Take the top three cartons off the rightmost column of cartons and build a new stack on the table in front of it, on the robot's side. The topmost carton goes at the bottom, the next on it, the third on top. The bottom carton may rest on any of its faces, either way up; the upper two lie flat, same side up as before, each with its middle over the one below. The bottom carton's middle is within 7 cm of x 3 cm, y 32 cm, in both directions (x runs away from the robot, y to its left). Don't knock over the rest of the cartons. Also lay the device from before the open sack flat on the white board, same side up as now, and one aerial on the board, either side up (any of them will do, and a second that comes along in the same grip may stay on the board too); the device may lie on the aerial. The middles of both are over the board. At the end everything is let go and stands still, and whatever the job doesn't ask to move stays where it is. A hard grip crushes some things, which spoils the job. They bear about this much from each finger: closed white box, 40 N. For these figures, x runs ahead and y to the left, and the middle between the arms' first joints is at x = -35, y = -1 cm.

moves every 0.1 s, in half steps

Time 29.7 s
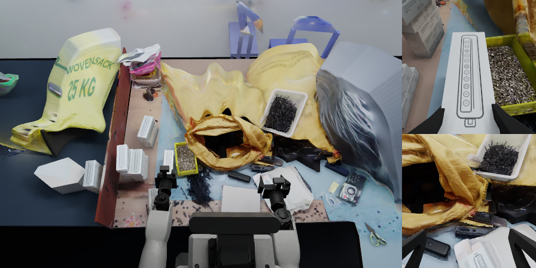C562 R577790352499534594600499502089e572783193 L455816369500548588600500500041e451789211

L483498443500496500500
L482502429
L486508425497496499500
L486502425500494500500
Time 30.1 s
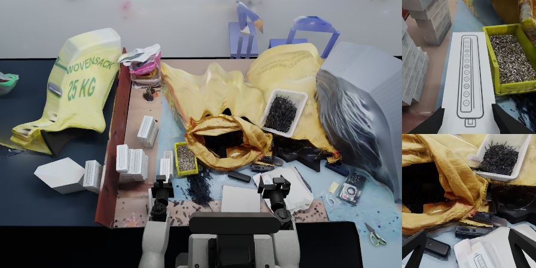C562 R577790352499534594600499502089e572783193 L451816356497548587600501503041e451785200

L486496432
L488498433502496499500
L485504427499494498500
L485500430
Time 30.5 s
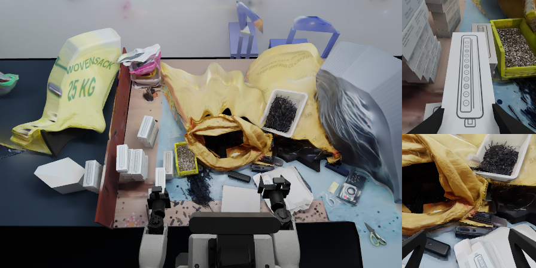C562 R577790352499534594600499502089e572783193 L447815343493548588600501507041e451779187

L483506431500494500500
L478510432500494500500
L480512435499494498500
L482524450499494498500
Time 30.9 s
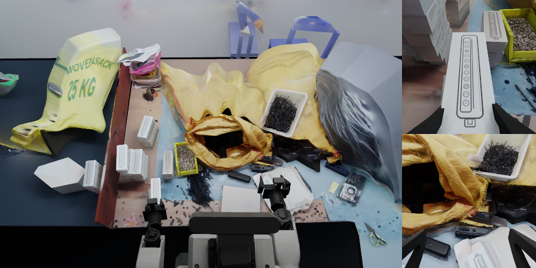C562 R577790352499534594600499502089e572783193 L443818330490548587599501511042e452773176

L485532467
L488532479500496500500
L488528484e518496492
L495524491500498500505
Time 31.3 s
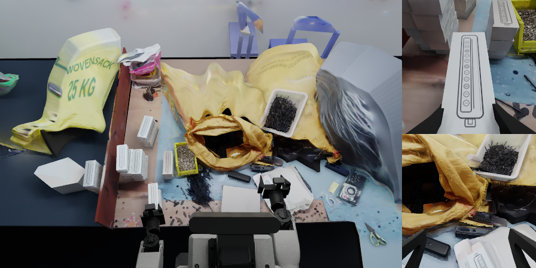C562 R577790352499534594600499502089e572783193 L440823326487548587599501514042e454771174

L501522495
L503518498
L502514499
L503514501
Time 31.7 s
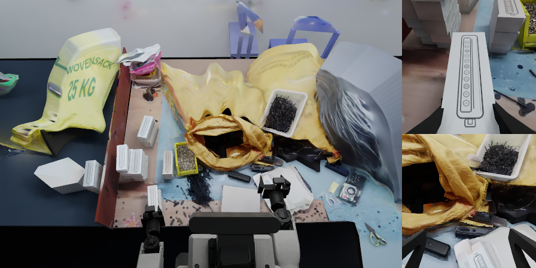C562 R577790352499534594600499502089e572783193 L439827325486549586599501515042e455771173

L503514501
L504512502
L505506504502500499531
L505502504502500499531
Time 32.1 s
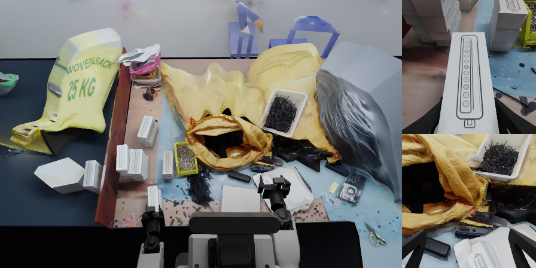C562 R577790352499534594600499502089e572783193 L439828325486548587599501515061e456772174

L504500502502500499520
L505500501
L504500500
L504502500
hold
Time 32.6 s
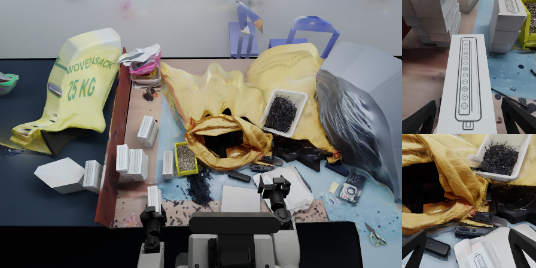C562 R577790352499534594600499502089e572783193 L439828325486548587599501515072e456772174

hold
hold
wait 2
R495510503495492496494 L500470500
R487520505492482491494 L499440498
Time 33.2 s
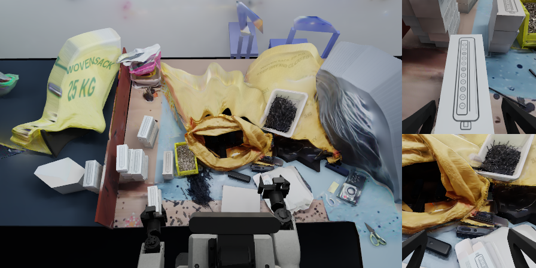C562 R576791352496535594600498505085e574783193 L440826326487548587599500515072e456771173

R489522509490480487500 L501422497
R492524510489480485500 L500424488
R487522510490478487500 L501430481
R487522510491478489500 L499434478
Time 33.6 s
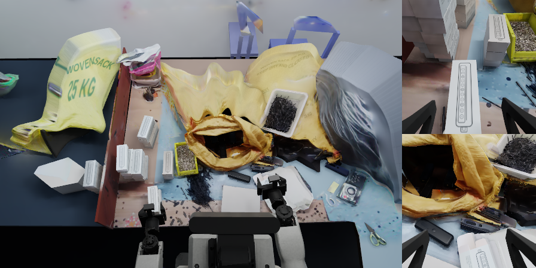C562 R573796353485542589598491520083e586783197 L441811324488547587599500514072e456769170

R488528512489476485492 L498460485
R484532512485472483492 L499486494
R483534515484470481500 L498504497
R489530516486470480500 L498504497
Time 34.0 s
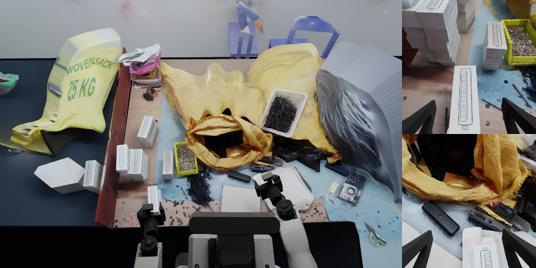C562 R568803355473553580590485540075e600783204 L441806323487547588599500514072e456767168

R489532516486470480493 L498504497
R489532516486470480493 L498502497e512500500
R490532518486470480500 Le512502500
R490530518486470480500
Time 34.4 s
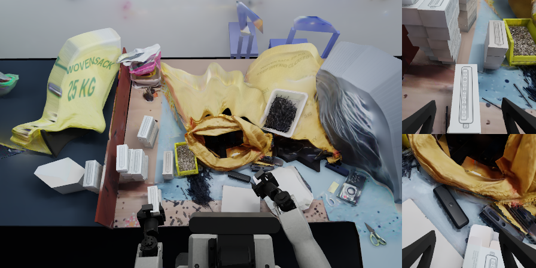C562 R563811356464565566577480561068e615780216 L441807323487547587599500515072e457767168

R492528518489472481493
R493528520489472481493
R492532518486470480500
R493530520486470480500
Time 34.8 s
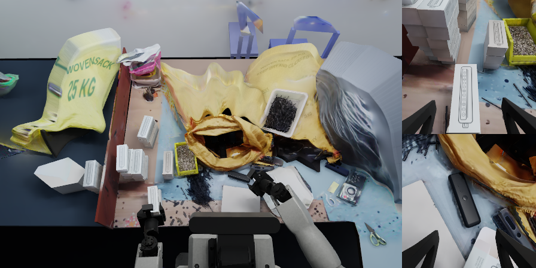C562 R559819357459576550558480579061e626776230 L441807323487547587599500515072e458767168

R498520524490474483492
R500516523492480486492
R497514518493484488500
R501506513496490493500
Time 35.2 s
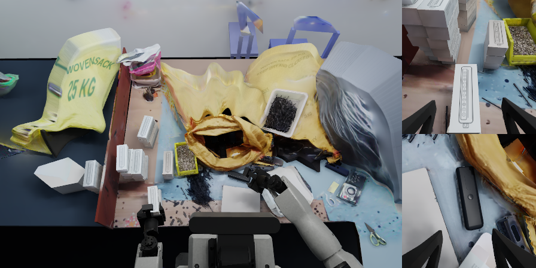C562 R557823359459583539545481587053e631773242 L441807323487547587599500515072e458767168

R500504512497492495500
R501508509496492493500
R497512506496490493500
R496508509497488495500e496500525
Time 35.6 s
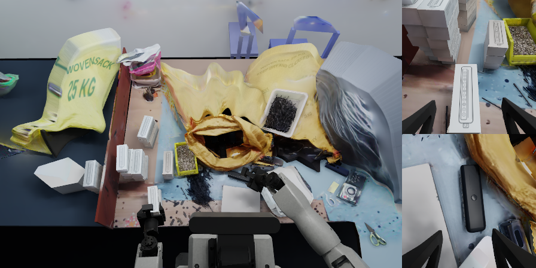C562 R556825360460586533538483591053e631772247 L441807323487547587599500515072e458767168

R499508510496488493500
R496508509497492495500
R497502506
R501498506
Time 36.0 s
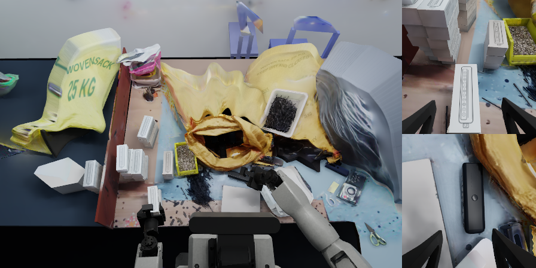C562 R556826361461587530534483593053e631772251 L441807323487547587599500515072e458767168

hold
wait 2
R489520513501498502500
R479542524502498503500
R471554529501498506500
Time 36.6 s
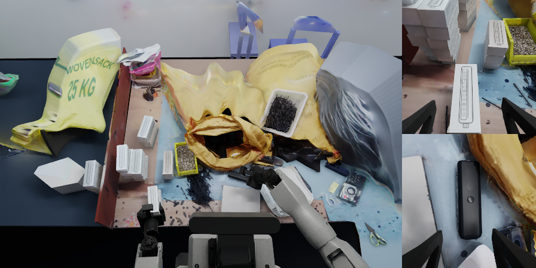C562 R556830363461587530533483593053e629773252 L441807323487547587599500515072e458767168

R464552526501496509500
R469552525
R473548525
R479528515
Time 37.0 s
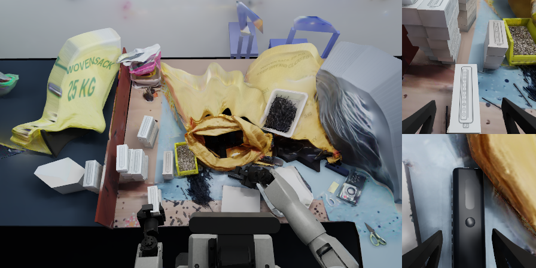C562 R550842368457586529532484593053e621777256 L441807323487547587599500515072e458767168

R484514509
R491510508
R497506506502502499494
R499504503502502499494
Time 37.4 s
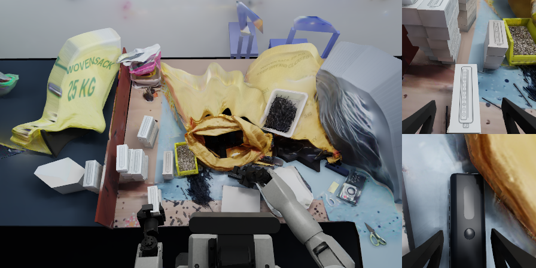C562 R549844369457585530532483593049e619778257 L441807323487547587599500515072e458767168

R499502498500500500488
R497502499500500500488
R497502499500500500488
R497500499500500500488
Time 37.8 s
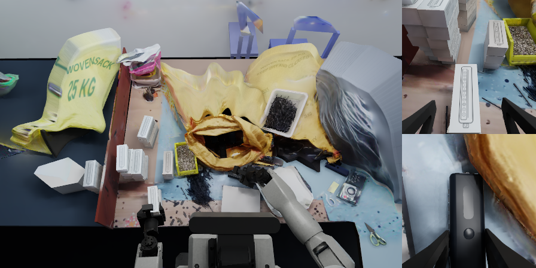C562 R549844369457585530532483593038e619778257 L441807323487547587599500515072e458767168

R496500498500500500494
R497502499500500500494
R495466487500500500494
R492430475500500500504
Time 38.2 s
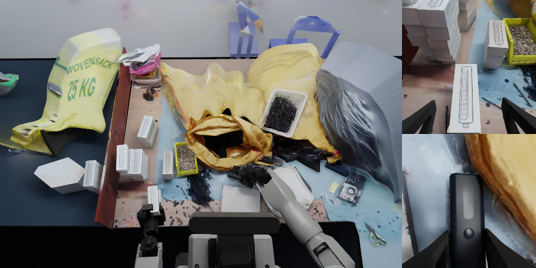C562 R547840368458586530532483593038e619778256 L441807323487547587599500515072e458767168

R493442481
R507480496
R513504502
R509502499
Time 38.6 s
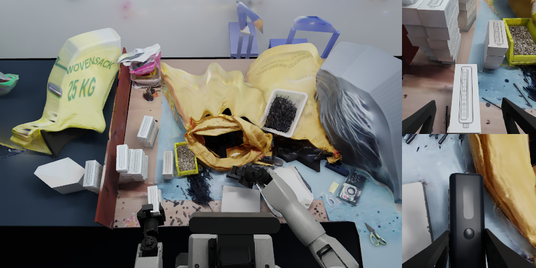C562 R546835366456585530531483594038e622777255 L441807323487547587599500515072e458767168

R507500500
R505500501
R505500501
hold
hold
